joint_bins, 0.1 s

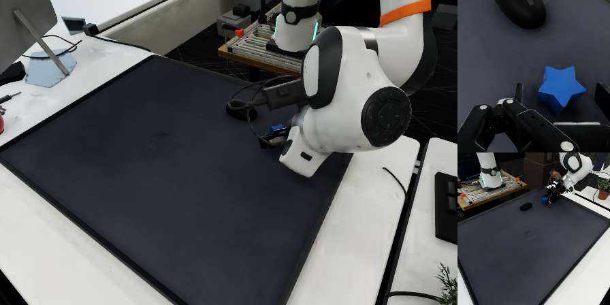R joints 26 45 4 -97 -20 99 -13, 454 173 26, -41 -58 -70, -82 58 0, 78. Camera 887 350 488, -52 -41 -75, -56 82 -6

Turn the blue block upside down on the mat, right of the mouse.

128 128 128 128 128 128 128 109
